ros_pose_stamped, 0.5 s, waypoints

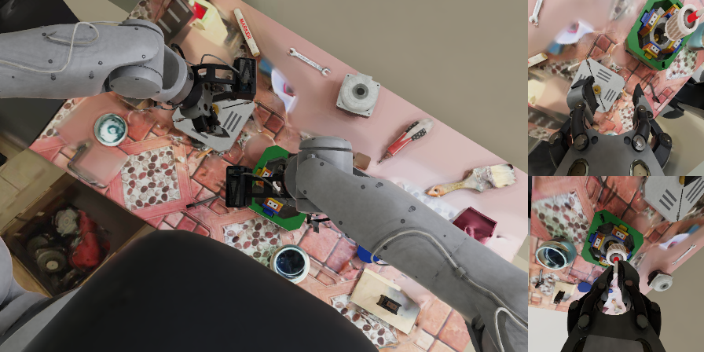R 333 47 142, 0 21 -98, 84 53 11, 7. L 373 213 125, 15 -45 -88, -82 -55 14, 61. Camera 198 8 1078, 13 8 -99, 54 -84 0
right_pose: {position: {x: 0.3330, y: 0.0468, z: 0.1424}, orientation: {x: -0.473, y: -0.874, z: -0.094, w: 0.051}}
right_gripper: {position: 0.0067}
left_pose: {position: {x: 0.3732, y: 0.2131, z: 0.1254}, orientation: {x: 0.863, y: -0.441, z: 0.176, w: 0.172}}
left_gripper: {position: 0.0610}

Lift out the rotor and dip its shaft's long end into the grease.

right_pose: {position: {x: 0.3355, y: 0.0306, z: 0.1487}, orientation: {x: -0.465, y: -0.839, z: -0.245, w: 0.143}}
right_gripper: {position: 0.0000}
left_pose: {position: {x: 0.3627, y: 0.1897, z: 0.1376}, orientation: {x: 0.778, y: -0.482, z: 0.285, w: 0.286}}
left_gripper: {position: 0.0618}
